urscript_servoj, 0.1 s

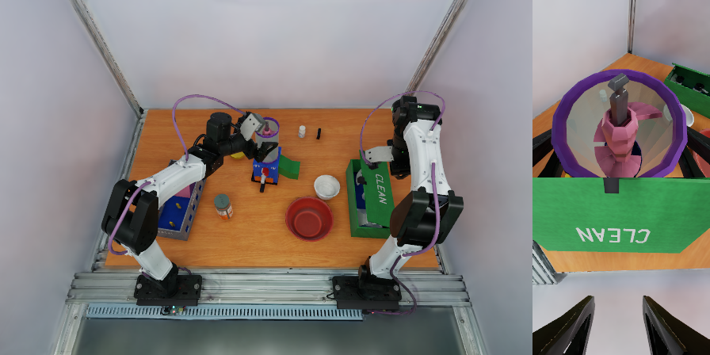R joints -8 98 101 -89 15 -96, 303 -395 225, 0 -26 -96, 100 -4 1, 45. L joints -28 97 69 7 26 10, 416 5 247, 54 -78 -33, -82 -57 0, 91. Camera -160 -12 966, 51 2 -86, 1 -100 -1
servoj([-0.1440, 1.7171, 1.7546, -1.5612, 0.2682, -1.6752]) # right
rq_move(132) # right
servoj([-0.4838, 1.6944, 1.1982, 0.1245, 0.4534, 0.1814]) # left
rq_move(4) # left

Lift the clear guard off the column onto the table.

rq_move(131) # right
servoj([-0.4873, 1.7010, 1.1981, 0.1473, 0.4348, 0.1570]) # left
rq_move(1) # left
